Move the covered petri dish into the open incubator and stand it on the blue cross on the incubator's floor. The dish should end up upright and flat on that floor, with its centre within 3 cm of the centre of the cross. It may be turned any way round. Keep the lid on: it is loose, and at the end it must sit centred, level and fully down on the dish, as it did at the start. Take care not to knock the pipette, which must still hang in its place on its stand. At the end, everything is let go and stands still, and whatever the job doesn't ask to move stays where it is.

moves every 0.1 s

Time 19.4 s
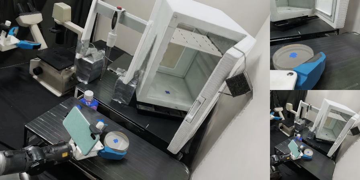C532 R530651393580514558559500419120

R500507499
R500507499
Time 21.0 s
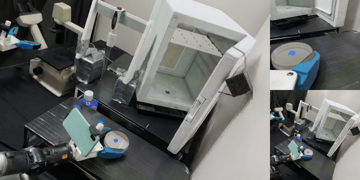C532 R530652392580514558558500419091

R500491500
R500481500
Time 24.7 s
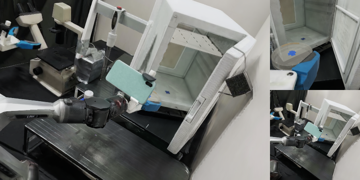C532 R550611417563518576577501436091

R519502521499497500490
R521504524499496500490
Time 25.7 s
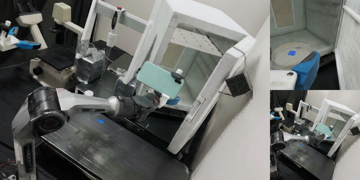C532 R572614439554519582583501445091

R520508538500493499490
R514509529500494500490
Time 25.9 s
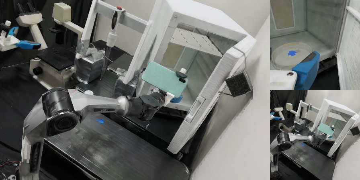C532 R576615444552519584585501447091

R512511530500494500490
R511512534500494500490
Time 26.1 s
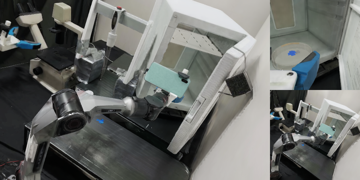C532 R578617448550519585586501449091

R513513540501493499490
R507512532500494500490
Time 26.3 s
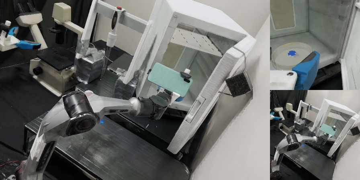C532 R580619453548518586587501451091

R505514533500494500490
R505513536501494500490
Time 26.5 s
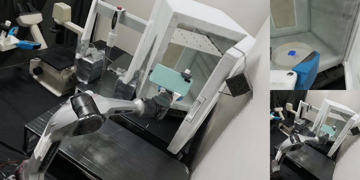C532 R582621458545518587589501454091

R506515539501494499490
R502514530500495500490
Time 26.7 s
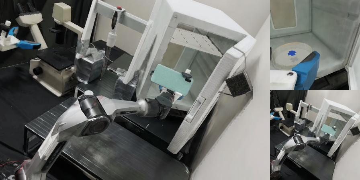C532 R584624465543518589590501457091

R500515525500496500490
R499513521501496500490
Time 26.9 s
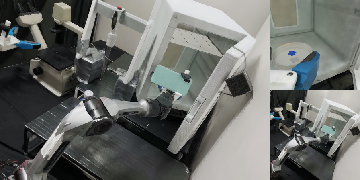C532 R584626468541518590591501458091

R500513520501496500490
R500513518501497500490
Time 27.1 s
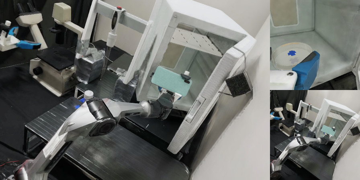C532 R585628470540517590591501459091

R498510514
R497508509
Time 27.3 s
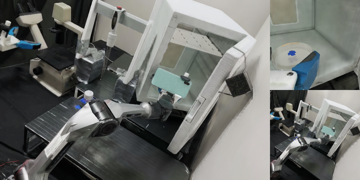C532 R585631472539517590592502460091

R497507507
R497508505
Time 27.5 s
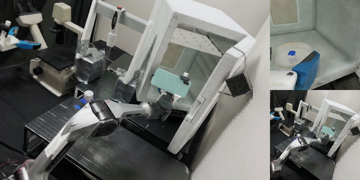C532 R585631473539516591592501461091

R497511504501499500490
R497515504
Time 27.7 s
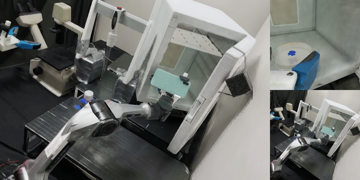C532 R585631473539516591592501461091

R497516504
R496514504
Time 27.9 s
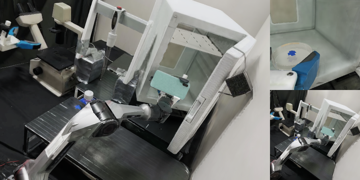C532 R586633473539515591592501460091

R495510504
R494507504
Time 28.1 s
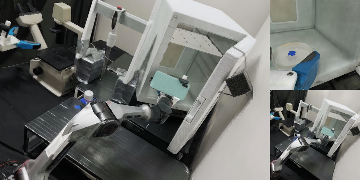C532 R586634473539516591592501460091

R494506504
R494506503
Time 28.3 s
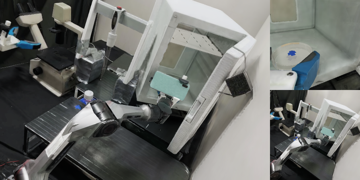C532 R586634473539516591592501460091

R495505502
R496503502
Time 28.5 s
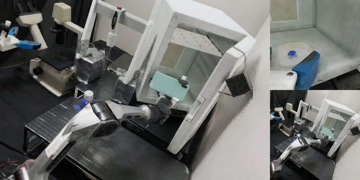C532 R585635474539516591592502461091

R498501502
R499501501
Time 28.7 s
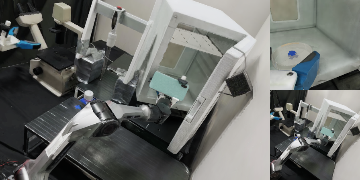C532 R585635474538516591592502461091

hold
hold
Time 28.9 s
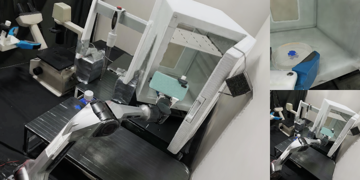C532 R585635474538516591592502461091

hold
R501501500500500499523
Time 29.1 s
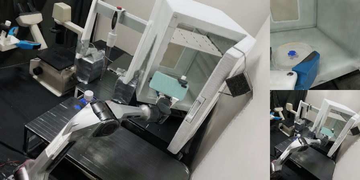C532 R585635474538516591592502461093

R500501500500500499523
R500501500500500500519
